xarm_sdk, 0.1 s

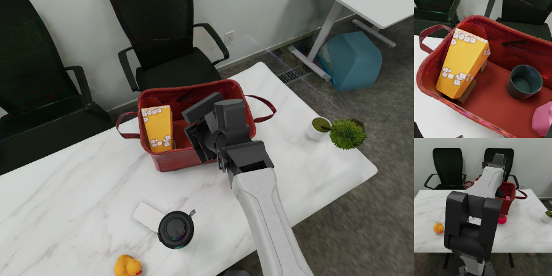R 357 -221 229, 75 -17 -64, -21 -98 3, 48. Camera 158 5 775, 33 -39 -86, -76 -65 0
arm.set_servo_cartesian([356.7, -221.0, 228.9, 177.5, -50.0, -10.0])
arm.set_gripper_position(556)

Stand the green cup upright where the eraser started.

arm.set_servo_cartesian([390.3, -254.9, 237.0, 175.0, -53.4, -9.3])
arm.set_gripper_position(558)
